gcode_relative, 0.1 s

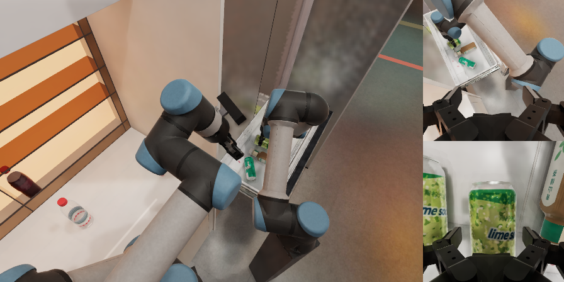R 614 -500 66, 4 3 -100, -65 76 0, 85. L 240 -36 737, 3 -50 -86, -100 -5 0, 85. Camera -126 198 1313, 55 -25 -79, -41 -91 0

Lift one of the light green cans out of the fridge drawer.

T1 G91 G1 X0.0 Y-0.2 Z-2.8 A0.0 B0.0 C0.0 S81.0
T2 G91 G1 X0.0 Y0.0 Z0.0 A0.0 B0.0 C0.0 S84.6
